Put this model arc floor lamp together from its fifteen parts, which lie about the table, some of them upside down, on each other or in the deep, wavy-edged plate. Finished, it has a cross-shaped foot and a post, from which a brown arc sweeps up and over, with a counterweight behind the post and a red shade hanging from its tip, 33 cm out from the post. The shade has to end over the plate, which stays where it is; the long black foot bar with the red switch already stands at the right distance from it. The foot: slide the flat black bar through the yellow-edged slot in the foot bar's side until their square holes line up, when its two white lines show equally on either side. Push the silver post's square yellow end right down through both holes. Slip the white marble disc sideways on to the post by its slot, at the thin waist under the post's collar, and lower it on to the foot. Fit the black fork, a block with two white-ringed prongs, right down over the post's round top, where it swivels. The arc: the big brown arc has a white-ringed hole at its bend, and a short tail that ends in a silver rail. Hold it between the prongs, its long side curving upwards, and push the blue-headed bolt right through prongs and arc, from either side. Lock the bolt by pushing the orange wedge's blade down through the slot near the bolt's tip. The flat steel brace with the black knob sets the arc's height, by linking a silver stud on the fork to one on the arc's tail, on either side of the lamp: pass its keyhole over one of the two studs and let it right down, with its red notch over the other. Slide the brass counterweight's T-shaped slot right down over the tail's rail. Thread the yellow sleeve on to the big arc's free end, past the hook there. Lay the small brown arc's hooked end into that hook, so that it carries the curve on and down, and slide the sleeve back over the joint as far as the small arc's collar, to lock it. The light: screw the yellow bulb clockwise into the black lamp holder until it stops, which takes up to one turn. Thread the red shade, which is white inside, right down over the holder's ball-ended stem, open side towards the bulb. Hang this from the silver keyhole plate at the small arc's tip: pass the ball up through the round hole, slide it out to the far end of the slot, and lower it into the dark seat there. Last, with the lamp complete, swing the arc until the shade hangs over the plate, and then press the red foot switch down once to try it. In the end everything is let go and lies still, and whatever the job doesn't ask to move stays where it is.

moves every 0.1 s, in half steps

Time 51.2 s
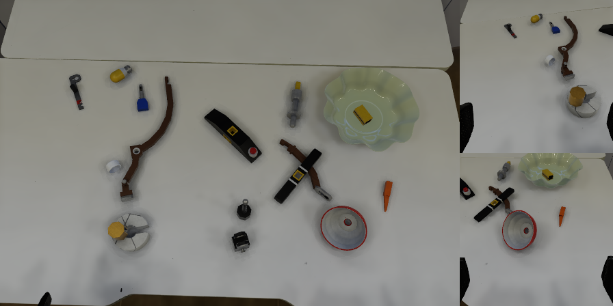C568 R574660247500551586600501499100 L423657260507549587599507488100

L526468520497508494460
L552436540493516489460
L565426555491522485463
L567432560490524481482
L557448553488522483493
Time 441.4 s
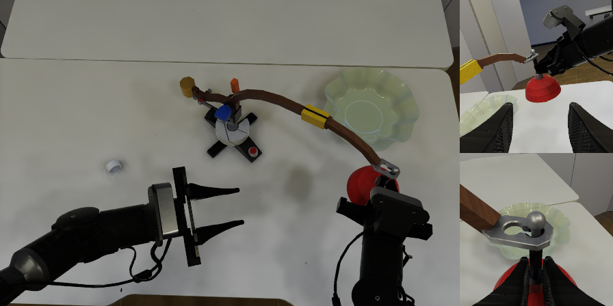C568 R571663304531535588594500467008 L508647289598506520518524405039

R504524498
R504526498
R504526498
R506526499
R506526499
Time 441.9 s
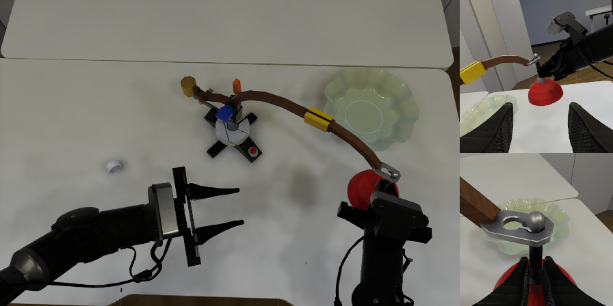C568 R572666304530535588595500468008 L508647289598506520518524405039

R506526499
R504520500
R504520498
R506522497
R506520497
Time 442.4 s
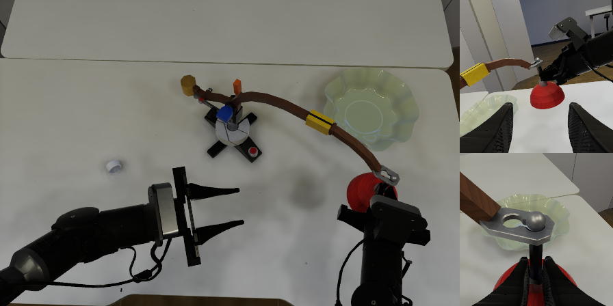C568 R573670303530536589595501468008 L508647289598506520518524405039

R508520499
R508520499
R508518499
R506512499
R506510499
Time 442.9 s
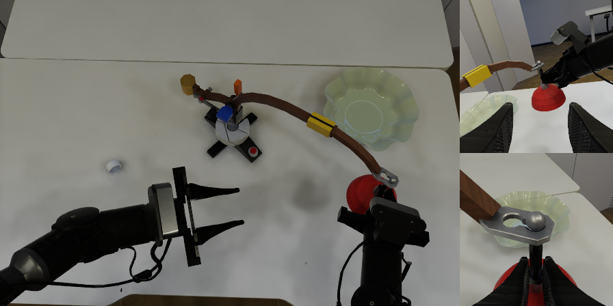C568 R573671303529536589595501468008 L508647289598506520518524405039

R506508499
R506508499
R506508499
R504506500
R504504500
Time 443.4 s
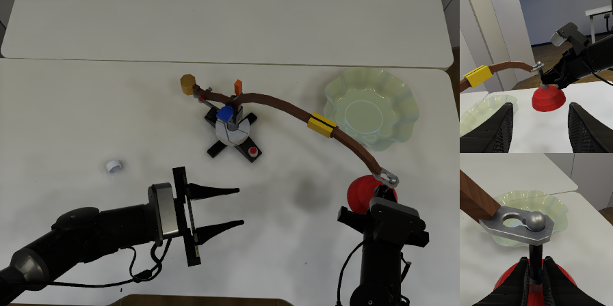C568 R573672303530536588595500467008 L508647289598506520518524405039

hold
hold
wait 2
R500500500500500500524
R500500500500500500524
R500500500500500500517
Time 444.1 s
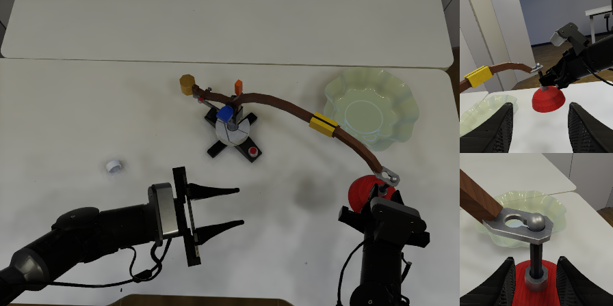C568 R574672303531536588594500467030 L508647289598506520518524405039

hold
hold
hold
hold
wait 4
R485502471
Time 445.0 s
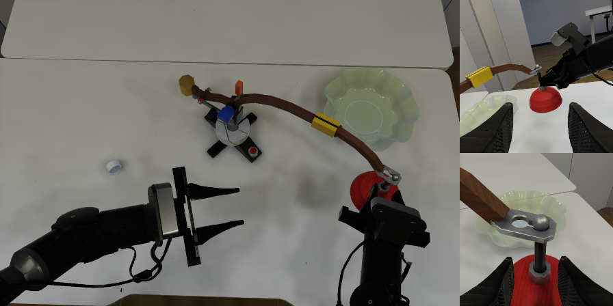C568 R574672302531536588594500467031 L508647289598506520518524405039

R475504444
R474500432
R477472472516496497500
R475446514528488494500
R466430543536482495469
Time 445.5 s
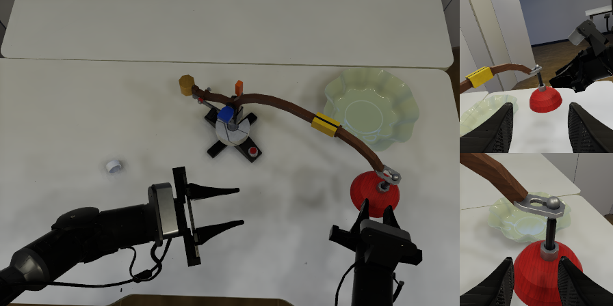C568 R568670297528530591596500471024 L508647289598506520518524405039

R455426556538476495469
R447428559538472495483
R443428559538470495500
R438434554534466495500
R434436548532464497500
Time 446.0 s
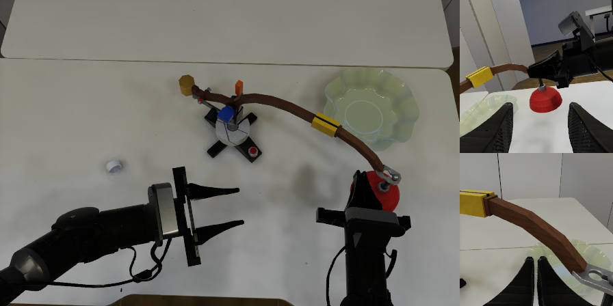C568 R558659308509508599600500491000 L508647289598506520518524405039

R455454538522476498500
R480470530514488501500
R500480524508496501500
R508484523506498501500
R508486523
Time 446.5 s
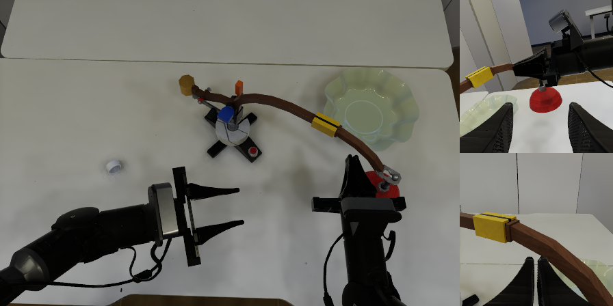C568 R556656313501502600600500499000 L508647289598506520518524405039

R506488524
R506490522
R506490522
R506490522
R506492522
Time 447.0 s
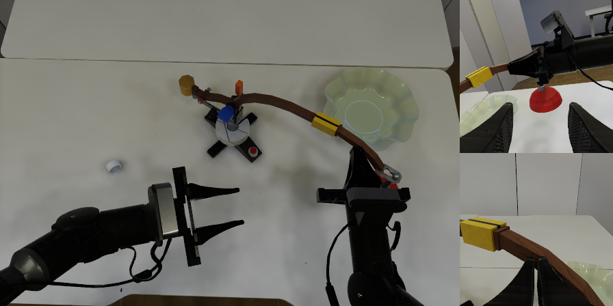C568 R558655317501501600600500499000 L508647289598506520518524405039

R506492522
R506490522
R506490522
R506490522
R510490527502496502500
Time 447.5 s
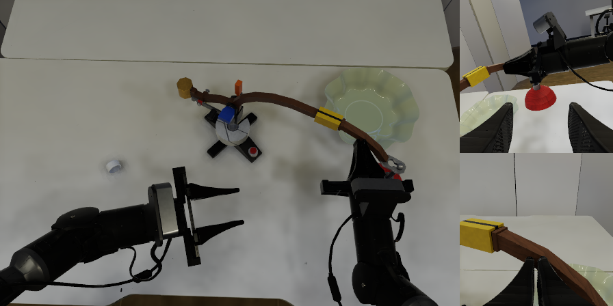C568 R560655320501501600600500499000 L508647289598506520518524405039

R513490535
R516490541502494500500
R516490543504494500500
R514490543504494500500
R512488543502494500500
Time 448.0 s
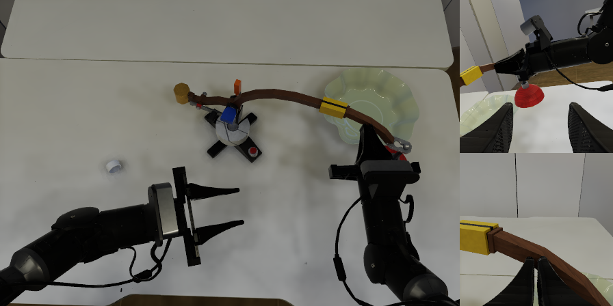C568 R564656328498501600600500502000 L508647289598506520518524405039

R512488545502492502500
R512488545502492502500
R510488545502492502500
R510488545502492500500
R508488545502492500500
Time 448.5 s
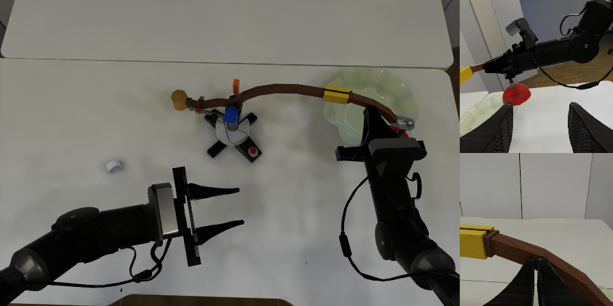C568 R566655337493501600600501507000 L508647289598506520518524405039

R508490545502492500500
R506490546502492500500
R506488546502492500500
R506488546502492500500
R504488546502492500500
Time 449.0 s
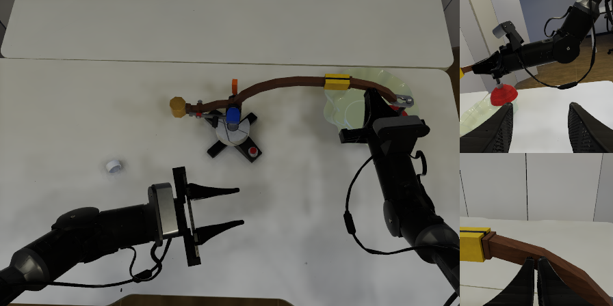C568 R567655346488502599599501512000 L508647289598506520518524405039

R502488546504490500500
R502488542504492500500
R501488532502494500500
R500488526
R500488524502496500500
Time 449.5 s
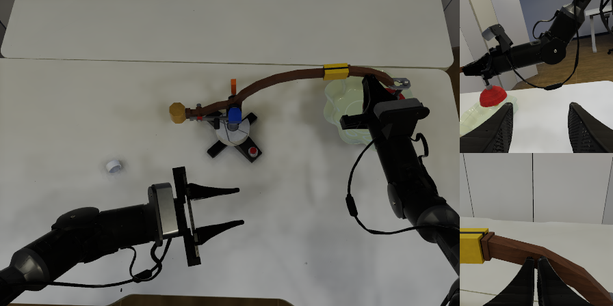C568 R567656352483501599599501517000 L508647289598506520518524405039

R500488522
R502488522502496500500
R502488518
R502486518502496500500
R502486520
